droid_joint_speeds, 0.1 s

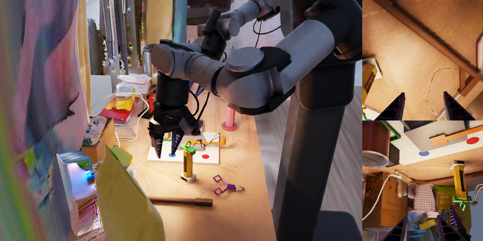R joints -25 -64 41 -121 -70 32 70, 350 -64 170, 33 67 -67, -90 44 0, 33. L joints -59 53 -53 -97 60 93 -93, 406 238 132, 6 21 -98, 76 62 18, 44. Camera 296 1116 759, 7 -86 -51, -100 -7 0

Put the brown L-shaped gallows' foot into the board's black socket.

[0.00, 0.00, 0.00, 0.00, 0.00, 0.00, 0.00, 0.67, 0.00, -0.34, 0.00, 0.67, -0.25, 0.00, -0.83, 0.62]
